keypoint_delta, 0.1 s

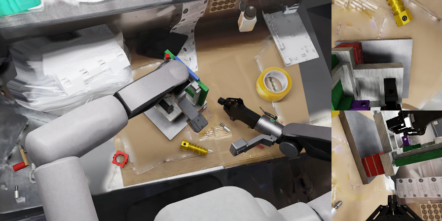R 181 1031 363, -77 21 60, 5 -92 38, 0. L -26 999 367, -18 97 19, -73 0 -68, 23. Camera 1099, 0 95 30, 100 0 0

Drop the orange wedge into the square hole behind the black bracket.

R500500500 L500500500489500490511500510
